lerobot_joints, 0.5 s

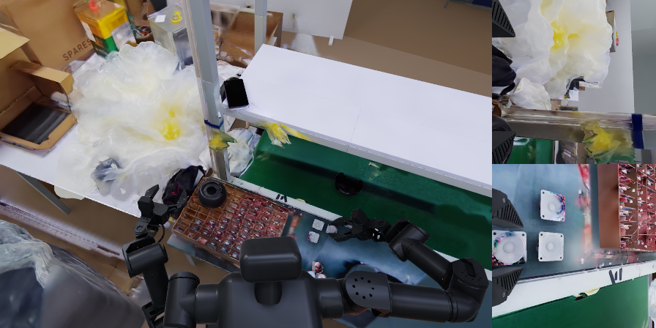R joints -92 -102 126 -112 -44 1 38, 348 -339 31, 32 60 -74, 89 -46 1, 52. L joints 3 14 34 -144 7 62 -43, 485 337 250, 93 -26 -26, -28 -96 -3, 108. Camera -156 47 1299, 57 -1 -82, -5 -100 -2
{"right_j1.pos": -92.1, "right_j2.pos": -102.4, "right_j3.pos": 125.9, "right_j4.pos": -112.3, "right_j5.pos": -43.8, "right_j6.pos": 0.9, "right_j7.pos": 37.8, "right_grip.pos": 48, "left_j1.pos": 2.6, "left_j2.pos": 14.2, "left_j3.pos": 33.6, "left_j4.pos": -143.6, "left_j5.pos": 7.5, "left_j6.pos": 62.3, "left_j7.pos": -43.2, "left_grip.pos": 100}

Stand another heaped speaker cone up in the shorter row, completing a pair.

{"right_j1.pos": -92.4, "right_j2.pos": -104.1, "right_j3.pos": 123.3, "right_j4.pos": -112.4, "right_j5.pos": -41.7, "right_j6.pos": -0.1, "right_j7.pos": 44.2, "right_grip.pos": 48, "left_j1.pos": 2.6, "left_j2.pos": 14.2, "left_j3.pos": 33.6, "left_j4.pos": -143.6, "left_j5.pos": 7.5, "left_j6.pos": 62.3, "left_j7.pos": -43.2, "left_grip.pos": 100}
